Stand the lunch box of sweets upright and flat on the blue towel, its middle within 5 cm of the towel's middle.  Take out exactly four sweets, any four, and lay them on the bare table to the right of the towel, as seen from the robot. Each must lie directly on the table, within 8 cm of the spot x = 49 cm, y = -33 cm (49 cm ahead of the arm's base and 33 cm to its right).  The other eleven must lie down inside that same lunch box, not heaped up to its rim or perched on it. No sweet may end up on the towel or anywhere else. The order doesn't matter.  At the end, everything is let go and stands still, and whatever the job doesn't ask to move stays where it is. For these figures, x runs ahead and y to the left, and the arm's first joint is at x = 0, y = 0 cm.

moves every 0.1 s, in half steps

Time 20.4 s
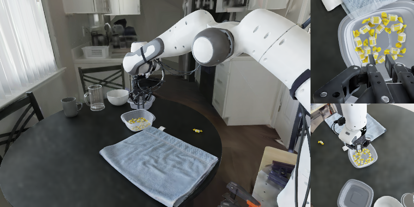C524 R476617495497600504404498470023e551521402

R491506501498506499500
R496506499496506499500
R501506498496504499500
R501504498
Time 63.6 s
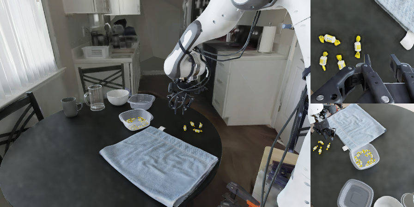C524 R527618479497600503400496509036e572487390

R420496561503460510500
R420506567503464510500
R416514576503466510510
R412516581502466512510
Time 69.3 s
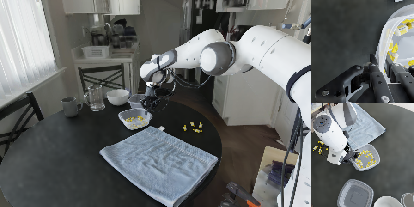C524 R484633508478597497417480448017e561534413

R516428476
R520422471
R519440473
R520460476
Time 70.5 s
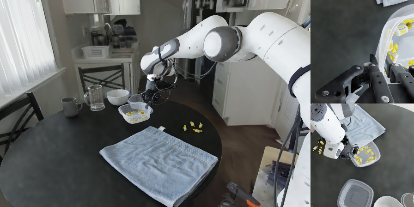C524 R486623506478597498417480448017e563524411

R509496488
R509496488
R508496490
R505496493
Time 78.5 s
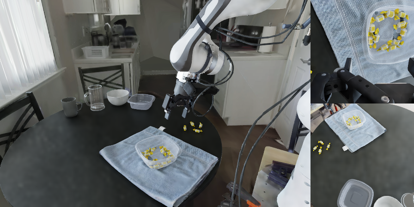C524 R518603430477597496417478449088e590467360

R505498498
hold
hold
hold
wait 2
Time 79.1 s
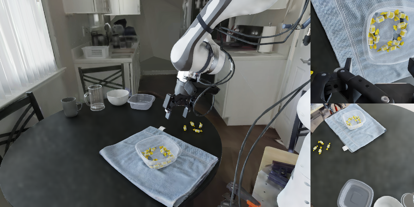C524 R519602430477597497417478449088e590467359

hold
hold
hold
hold
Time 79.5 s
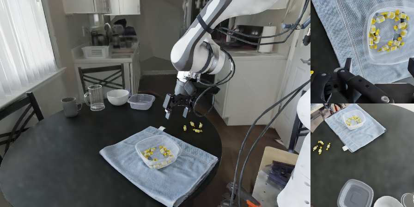C524 R519602430477597497417479449088e590467359

hold
hold
hold
hold
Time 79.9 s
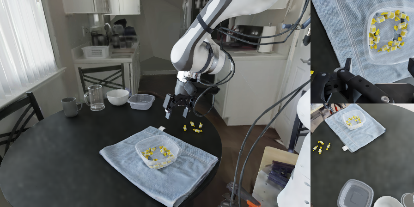C524 R519602430477597497417479449088e590467359

hold
hold
hold
hold
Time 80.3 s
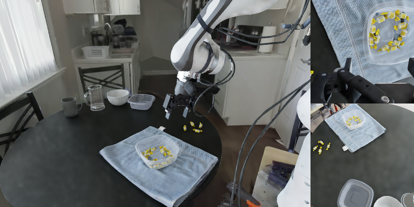C524 R519602430477597497417479449088e590467359

done
